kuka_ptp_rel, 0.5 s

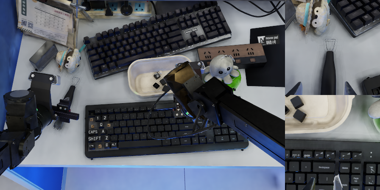R joints 37 102 76 -41 14 30, 352 -92 82, 39 0 -92, 6 -100 3, 21. L joints -5 84 35 11 6 7, 383 253 71, 74 -17 -65, -23 -97 0, 47. Camera 4 4 878, 43 3 -90, 0 -100 -3

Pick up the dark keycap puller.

R: PTP_REL {A1 -0.18, A2 5.19, A3 6.87, A4 -4.62, A5 -2.70, A6 0.47}
R: GRIP(20.6)
L: PTP_REL {A1 -0.13, A2 2.81, A3 -0.89, A4 3.79, A5 -0.10, A6 -0.07}
L: GRIP(45.7)
